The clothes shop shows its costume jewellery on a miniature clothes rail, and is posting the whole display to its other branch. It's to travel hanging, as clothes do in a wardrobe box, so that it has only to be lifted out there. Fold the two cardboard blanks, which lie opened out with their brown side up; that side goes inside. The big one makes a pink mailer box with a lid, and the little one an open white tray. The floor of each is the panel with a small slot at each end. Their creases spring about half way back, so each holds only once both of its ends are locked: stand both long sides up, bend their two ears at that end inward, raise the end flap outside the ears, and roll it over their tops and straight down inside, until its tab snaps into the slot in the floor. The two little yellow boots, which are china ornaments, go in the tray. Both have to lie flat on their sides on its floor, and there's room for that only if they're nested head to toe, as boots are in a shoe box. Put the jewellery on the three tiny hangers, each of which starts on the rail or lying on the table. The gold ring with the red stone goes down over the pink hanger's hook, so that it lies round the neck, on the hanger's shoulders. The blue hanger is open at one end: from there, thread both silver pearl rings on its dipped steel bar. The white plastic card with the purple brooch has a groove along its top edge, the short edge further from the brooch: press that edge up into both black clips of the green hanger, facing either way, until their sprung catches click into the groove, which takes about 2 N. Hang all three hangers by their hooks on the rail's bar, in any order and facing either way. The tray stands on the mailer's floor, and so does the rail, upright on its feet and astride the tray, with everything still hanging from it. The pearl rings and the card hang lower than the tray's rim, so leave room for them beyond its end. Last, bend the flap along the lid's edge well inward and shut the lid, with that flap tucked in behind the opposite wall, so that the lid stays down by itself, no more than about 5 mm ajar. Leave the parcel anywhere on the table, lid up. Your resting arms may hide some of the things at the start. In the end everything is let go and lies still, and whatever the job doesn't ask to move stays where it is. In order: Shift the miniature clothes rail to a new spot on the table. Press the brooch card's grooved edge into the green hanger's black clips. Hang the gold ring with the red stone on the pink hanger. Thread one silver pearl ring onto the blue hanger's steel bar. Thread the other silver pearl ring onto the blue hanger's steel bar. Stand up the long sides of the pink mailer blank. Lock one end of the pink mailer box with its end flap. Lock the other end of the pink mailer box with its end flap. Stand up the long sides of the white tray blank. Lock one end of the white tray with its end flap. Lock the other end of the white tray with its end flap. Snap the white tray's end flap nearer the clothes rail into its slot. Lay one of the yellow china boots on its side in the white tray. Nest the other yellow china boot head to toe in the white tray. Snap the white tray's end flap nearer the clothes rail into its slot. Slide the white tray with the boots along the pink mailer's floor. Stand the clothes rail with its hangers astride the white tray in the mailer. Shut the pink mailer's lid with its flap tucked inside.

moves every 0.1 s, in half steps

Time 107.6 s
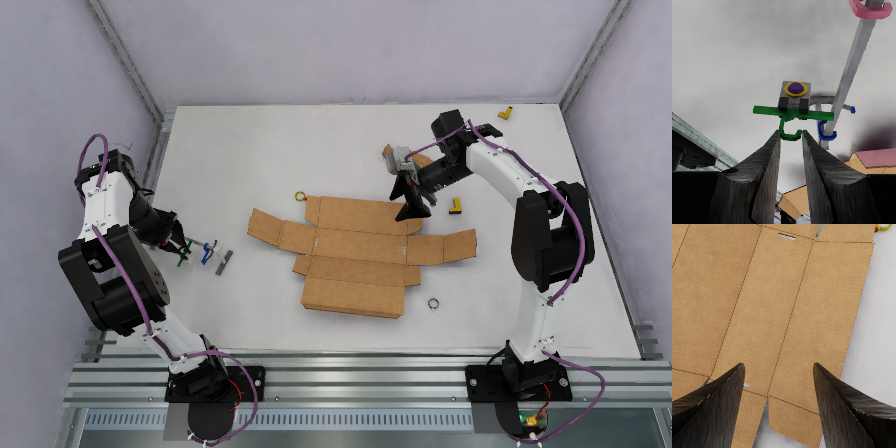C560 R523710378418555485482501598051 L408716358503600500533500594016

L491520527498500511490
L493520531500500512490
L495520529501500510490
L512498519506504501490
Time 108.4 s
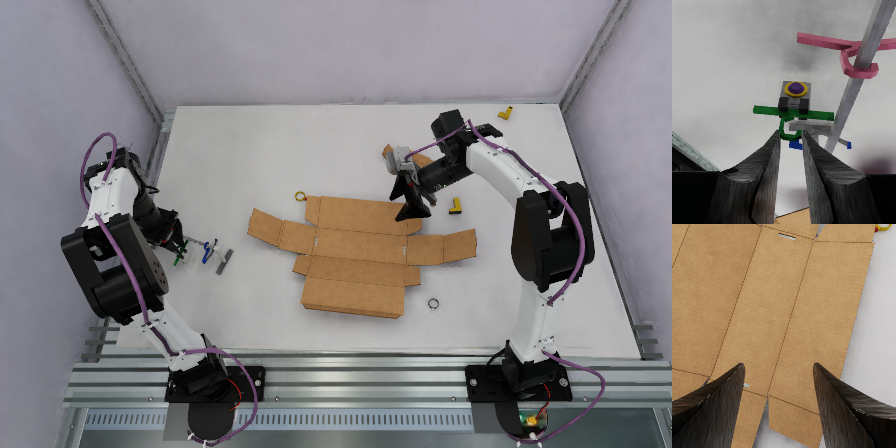C560 R523710378418555485482501598051 L404722361494600496531506595016

L525482505506506494490
L519482504506506494490
L512484503505504496490
L506486501505502496490
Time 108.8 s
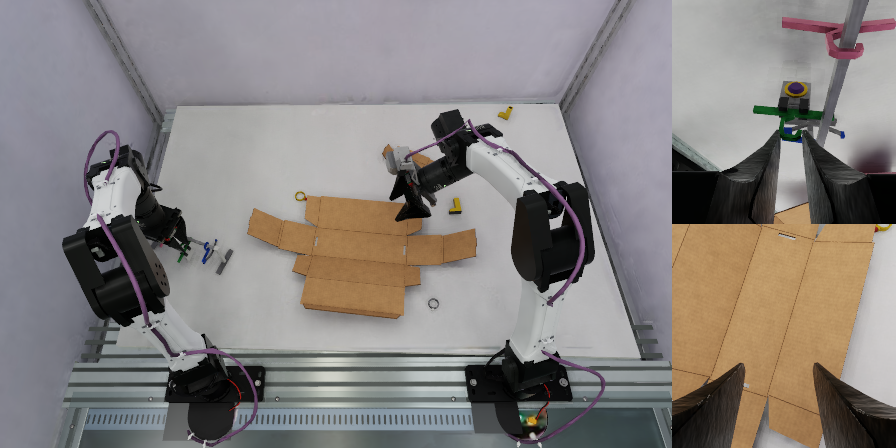C560 R523710378418555485482501598051 L406720362496600498533503594016

L503492499
L502496497
L500500496
L499500495
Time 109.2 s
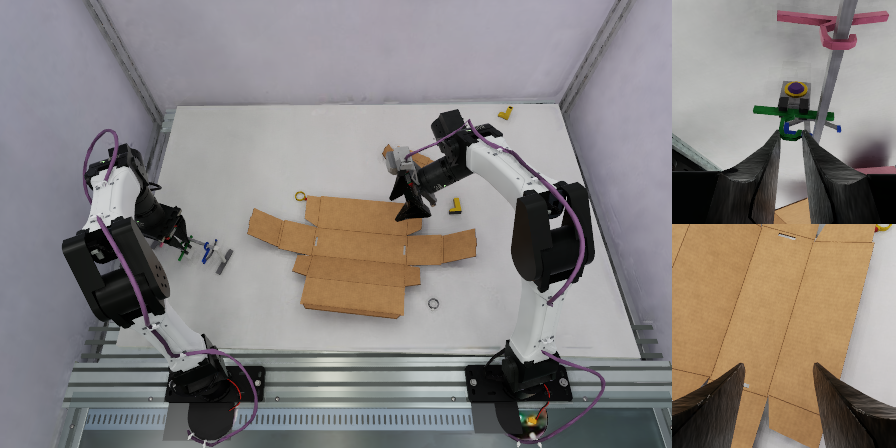C560 R523710378418555485482501598051 L407719362497600500533501594016

L498502496
hold
hold
hold
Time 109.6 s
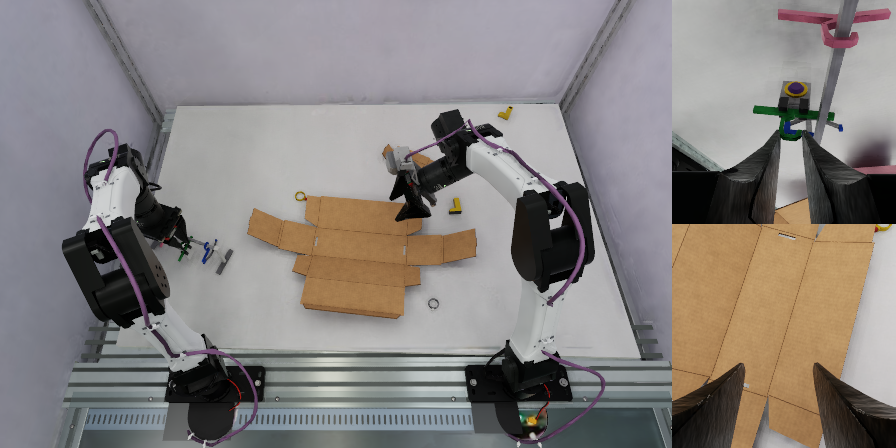C560 R523710378418555485482501598051 L407719362497600499534502594016

L502502504496498502490
L506502510494496503490
L508502514491494504490
L510506515488492505490
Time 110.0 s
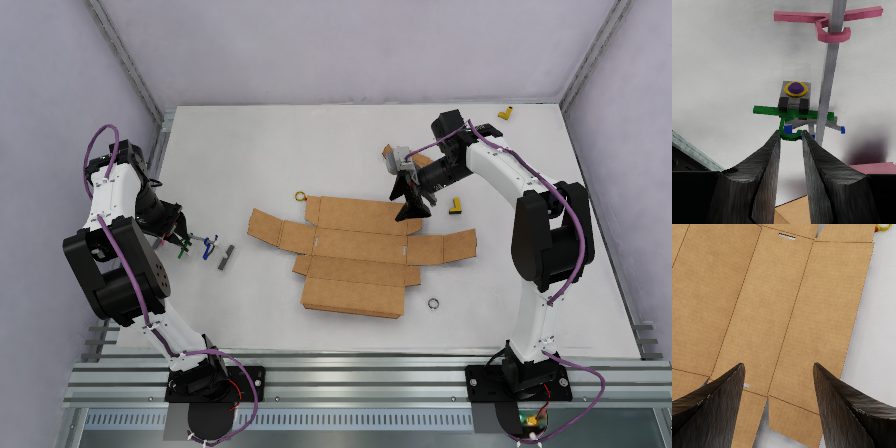C560 R523710378418555485482501598051 L407718364496600500534502594016

L511514513485490505490
L510514511485488505490
L508514510488488505490
L506514510491490504490
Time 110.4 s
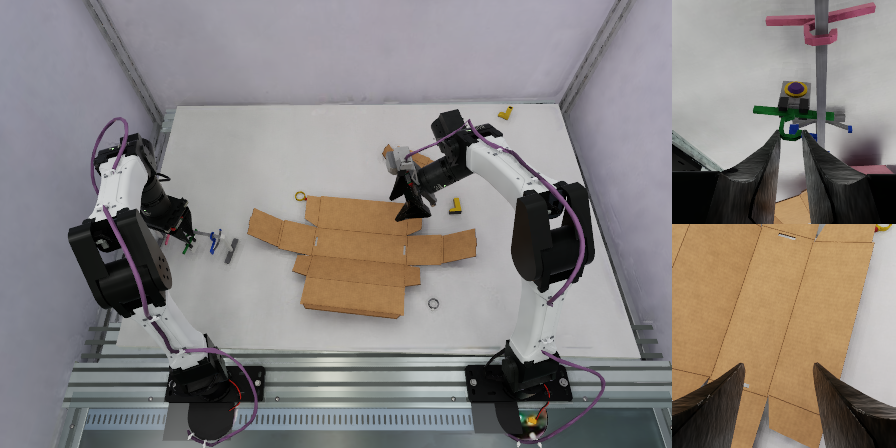C560 R523710378418555485482501598051 L409718366495600496532505594016

L502516508491490504490
L500516507492492502490
L500516504494494503490
L497514501494494503490
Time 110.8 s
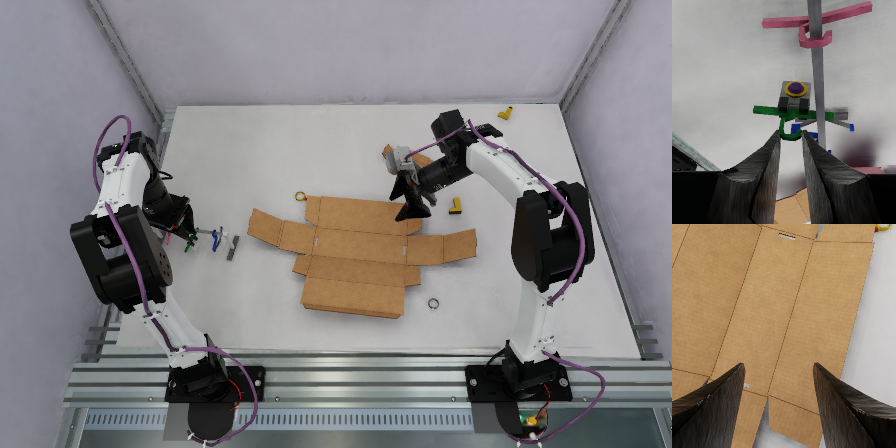C560 R523710378418555485482501598051 L410718367495600495531506595016

L498512499494494503490
L498512499494494503490
L498512499494494503490
L498512499495496501490
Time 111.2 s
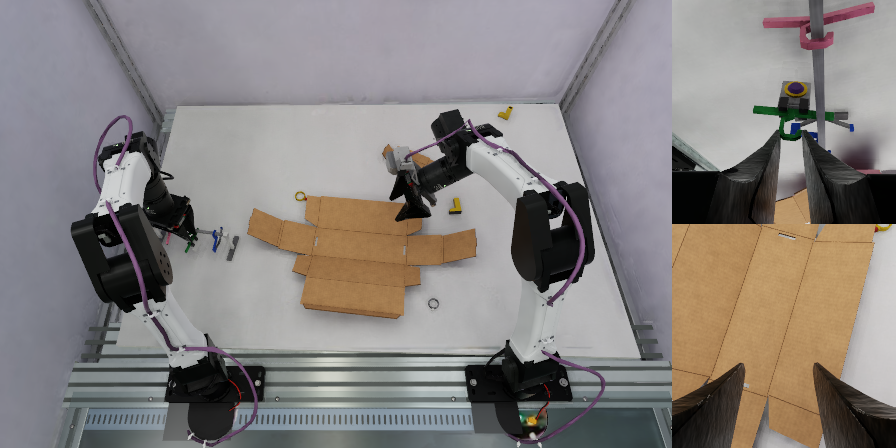C560 R523710378418555485482501598051 L410719367495600493530508595016

L498508499
L498506499
hold
hold
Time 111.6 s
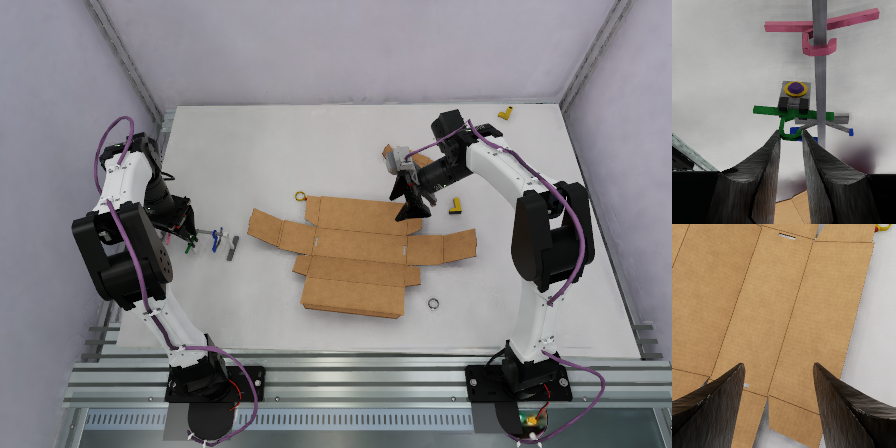C560 R523710378418555485482501598051 L409720367494600492529509595016

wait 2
R462502485521482492509
R424504472543466486509
R390504459563452479515
R368504453578442478509
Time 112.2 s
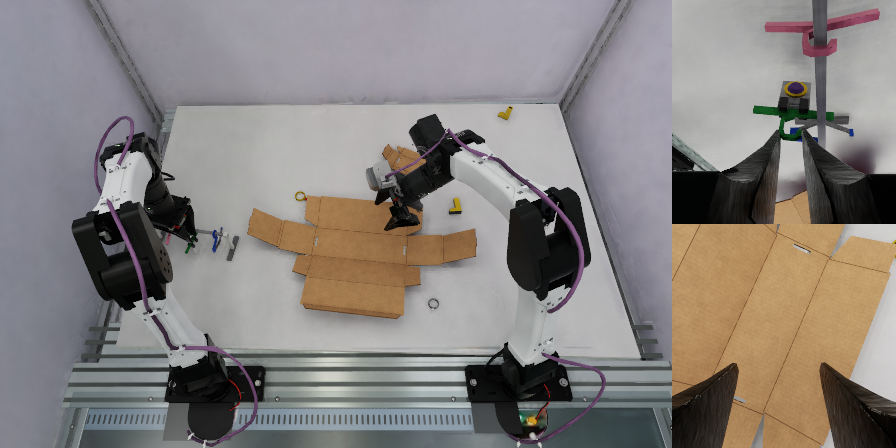C560 R513711371425563481467488594064 L409720367494600492529509595016

R369504463585446482514
R378508475589450487509
R375510476591452491514
R369504474594452494509
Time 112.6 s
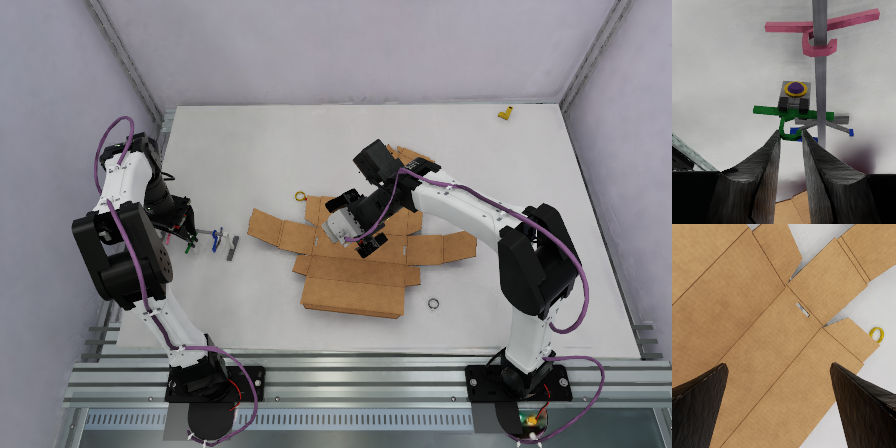C560 R497712363434573484443464574077 L409720367494600492529509595016

R360498469598452502508
R353492465599454509500
R350488463600456515500
R342480461602458520500
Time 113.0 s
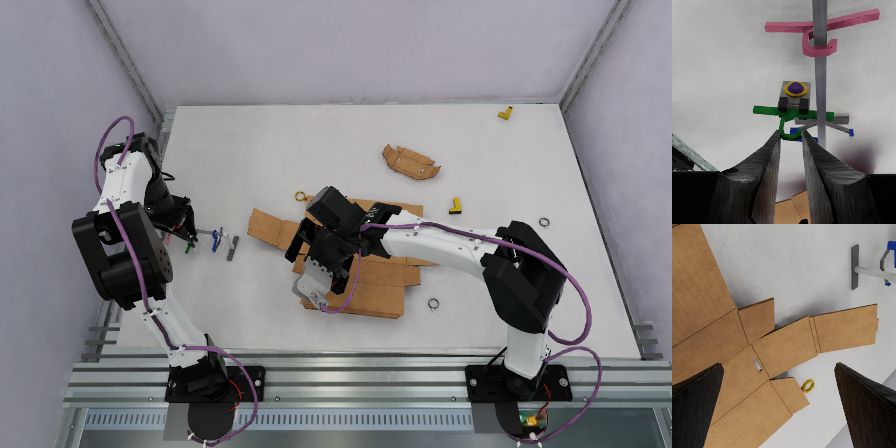C560 R475715350437578499426440530084 L409720367494600492529509595016

R382476484577472519500
R424486507551486516500
R464500525527498509500
R483510534517504503500
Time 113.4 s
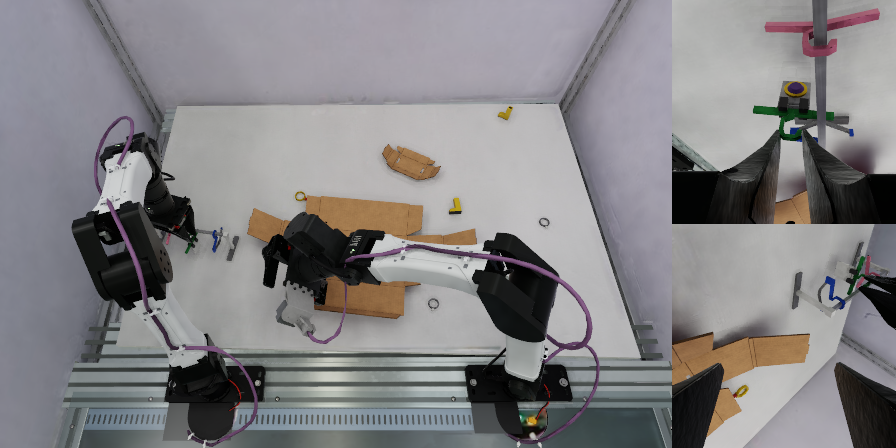C560 R464710347431572510429430506084 L409720367494600492529509595016

R486516524511502502500
R487518518506502501500
R487516514
R492508509
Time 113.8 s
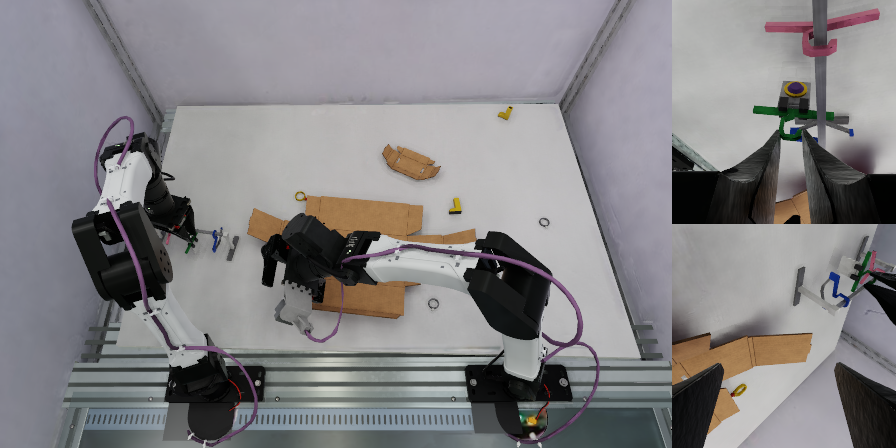C560 R463713349431572513428430505084 L409720367494600492529509595016

R495498504
R497496501
hold
hold
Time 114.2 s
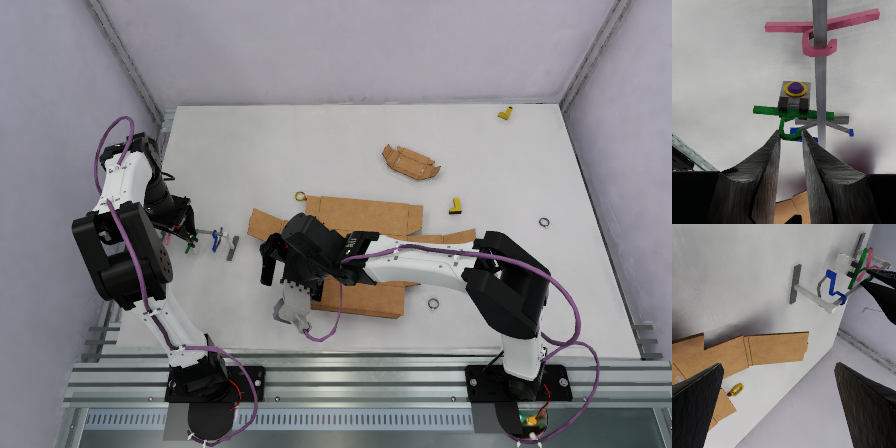C560 R462713349430571513429429504084 L409720367494600492529509595016

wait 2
L504498498499494502490
L508496498497490505490
L512494495498484508490
L515494495497480510490
L514492492497478510490
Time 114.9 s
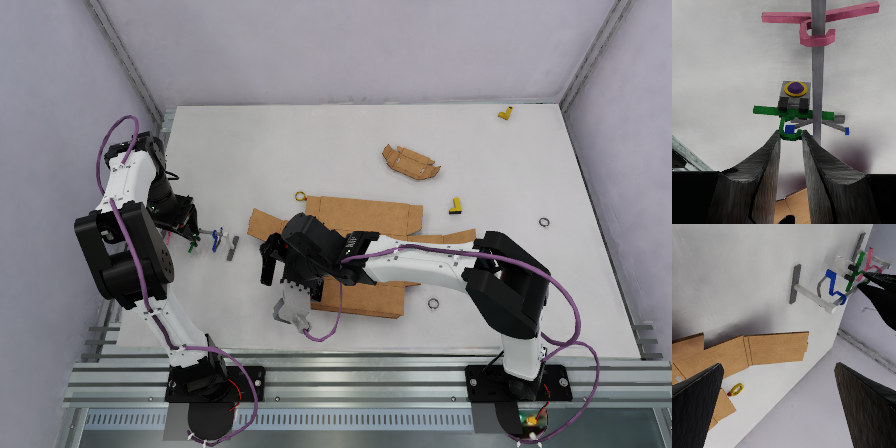C560 R462713349430571513429429504084 L411720368493599491524510596016

L512490488494476510490
L507490488495480509490
L503490488496486507490
L499490490499490506490
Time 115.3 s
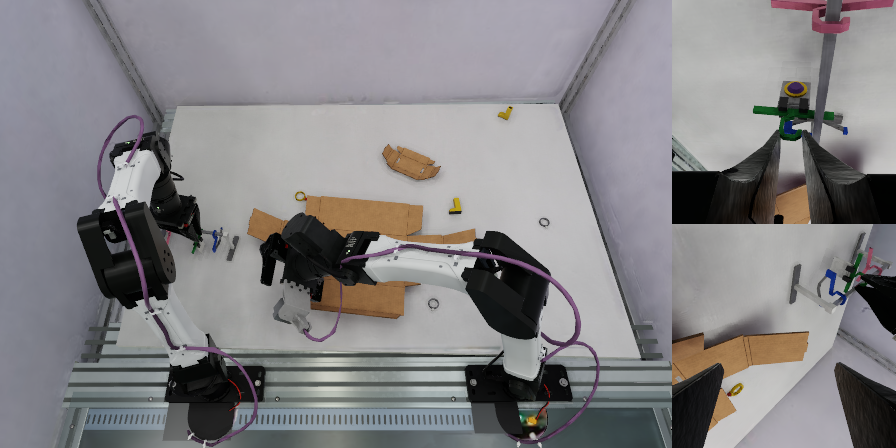C560 R462713349430571513429429504084 L413720368492599489518513598016

L498490492500494504490
L498490492500494504490
L498490492500496504490
L500492493
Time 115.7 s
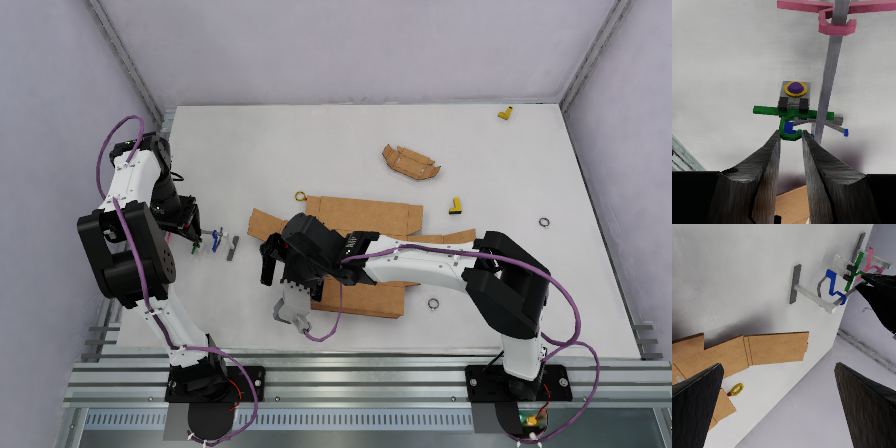C560 R462713349431571513429430504084 L412720367491599488516514598016

L499492495
L500492496
L500496496
hold
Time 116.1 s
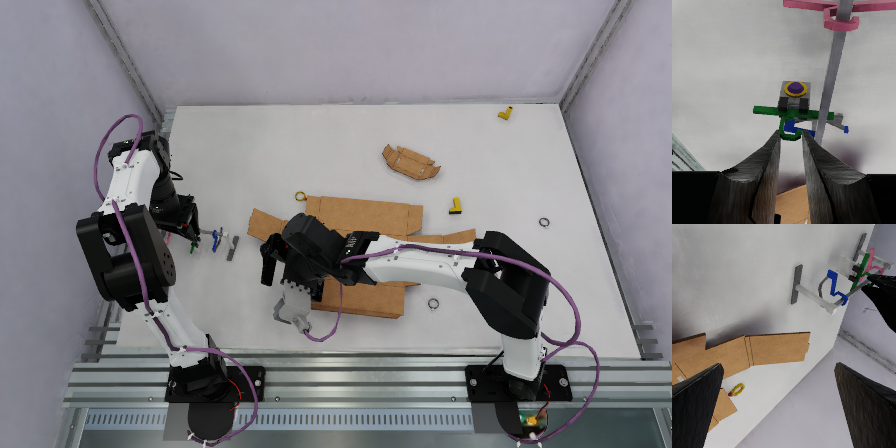C560 R462713349431571513429430505084 L412718367490599489515513598016

L501504498
L503504499
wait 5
L501504503
L501504505
L502504508
L503504511
L503504515
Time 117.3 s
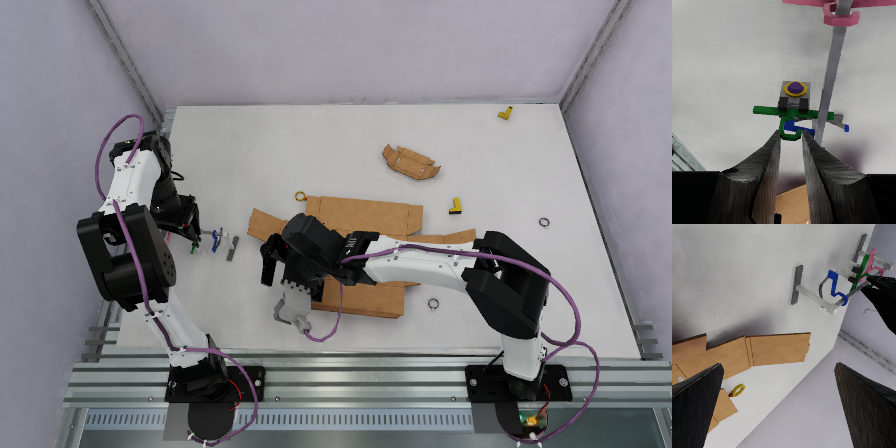C560 R462713349431571513429430505084 L413718367489599489515513598016

L502504520
L502504524
L500500528
L498496527
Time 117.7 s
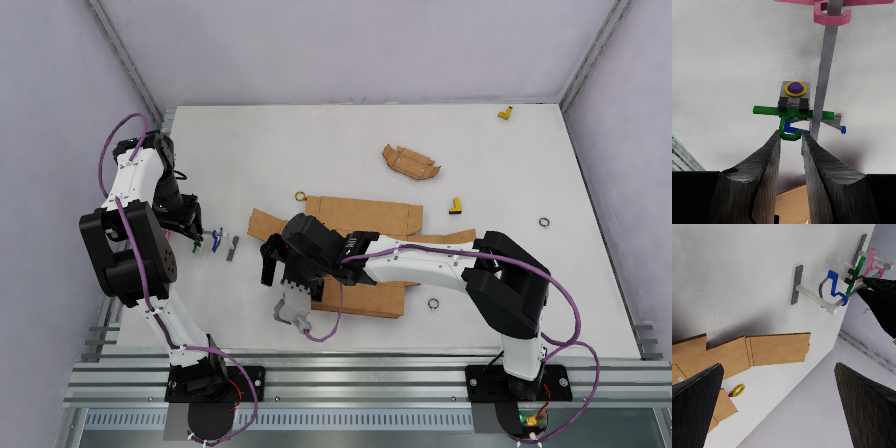C560 R462713349431571513429430505084 L413719368490599487516514598016

L499496522
L499496518
L498498515
L498498515
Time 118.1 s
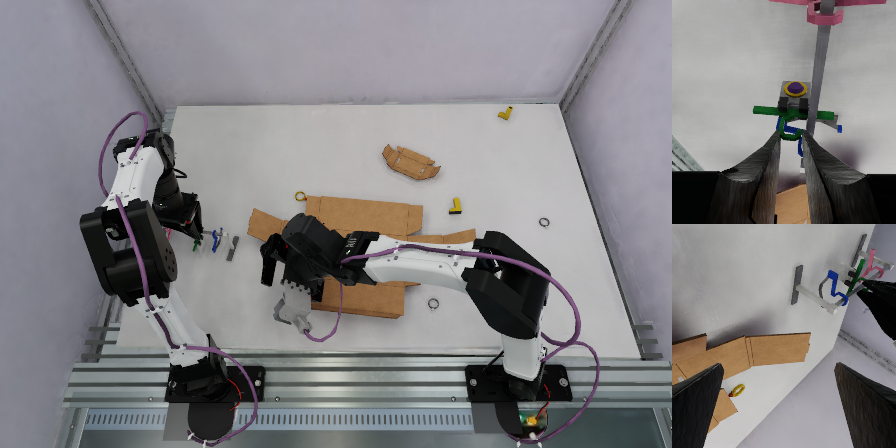C560 R462713349431571513429430505084 L413719369490599488516514598016

L498498515
L499500513
L500500507
hold
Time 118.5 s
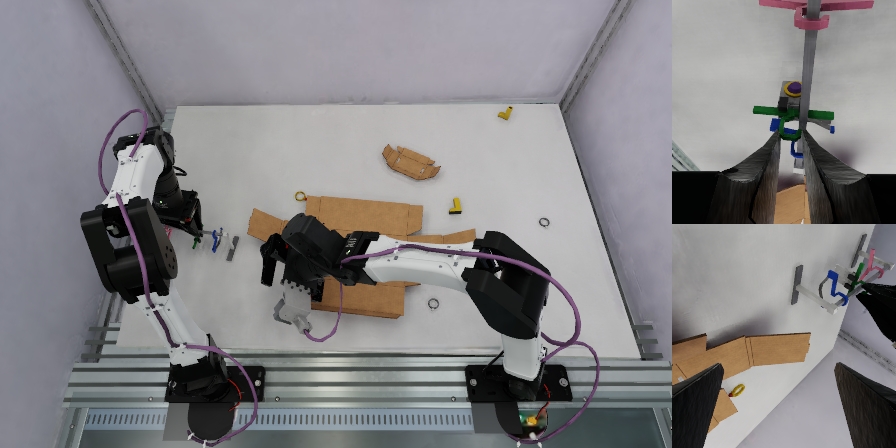C560 R462713349431571513429430505084 L413719370489599488515513598016

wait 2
L501500503
L501500505
L502500508
L502500508
L503502506
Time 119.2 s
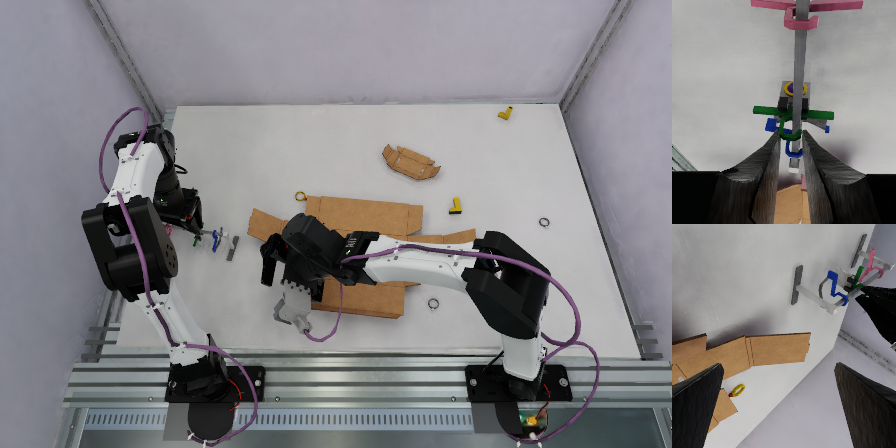C560 R462713349431571513429430505084 L413719372489599488515513598016

L503504506
L503506506
L503506506
L502504504
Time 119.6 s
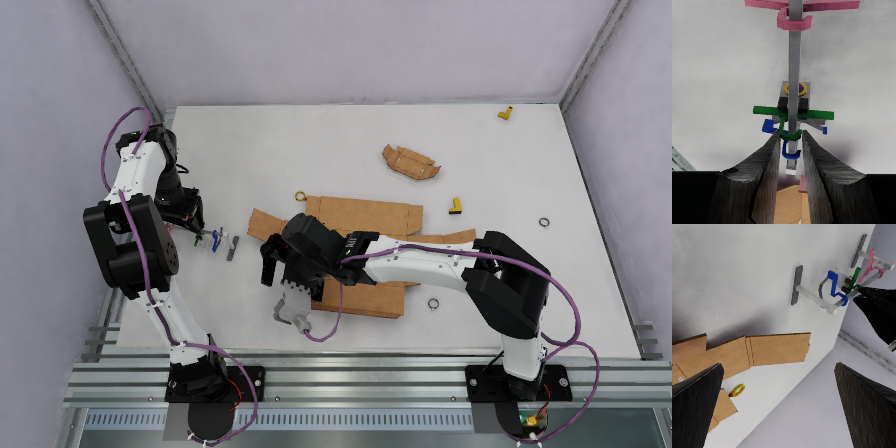C560 R462713349431571513429430505084 L413720372489599488515514598016

L500502504
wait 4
L499504502
L499508502
L500510500502502501490
L498514499
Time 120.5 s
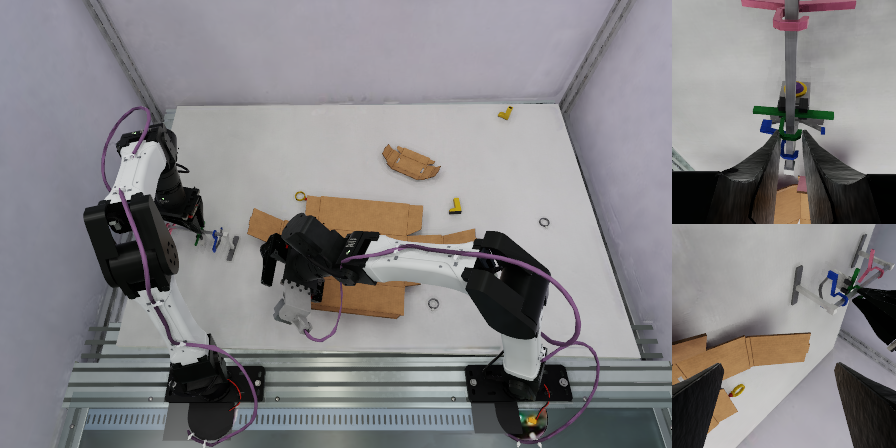C560 R462713349431571513429430505084 L413720373490599488515514598016

L498512499
L499512495
L500512493500504500514
L500512493500504500511
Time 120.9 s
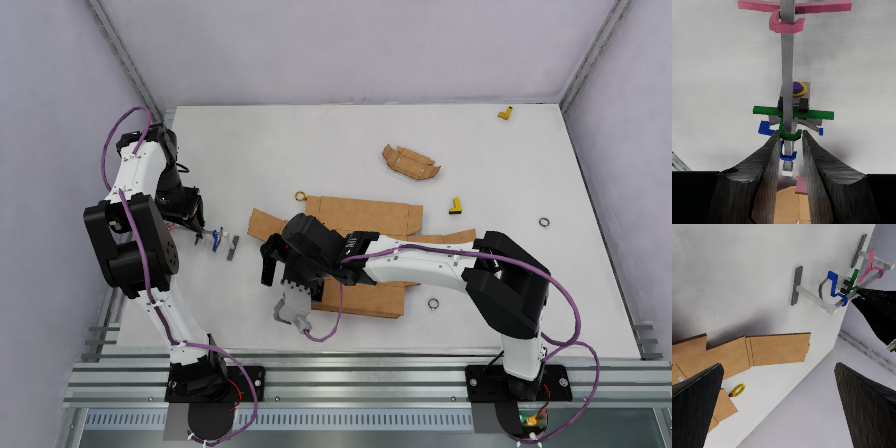C560 R462713349431571513429430505084 L413720373489599489515512598021

L500512493500504500510
L500510493
L501506491
L499500495
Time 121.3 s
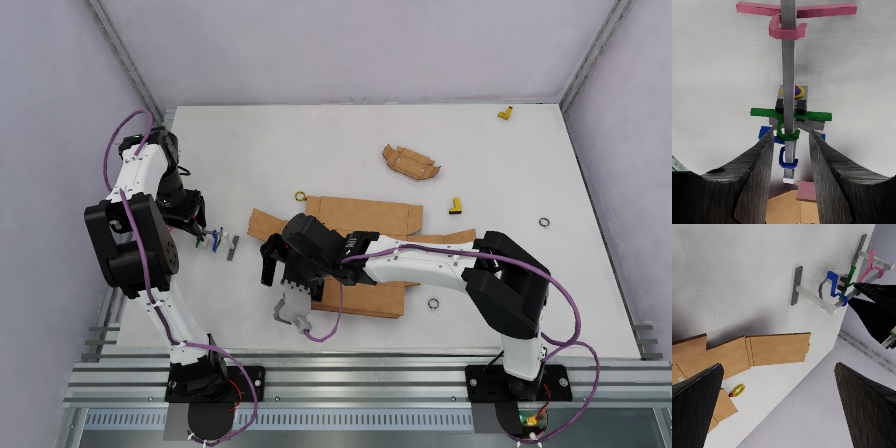C560 R462713349431571513429430505084 L413722373489599488516513598026

L498496499
L498494499
L500494500
L500494500
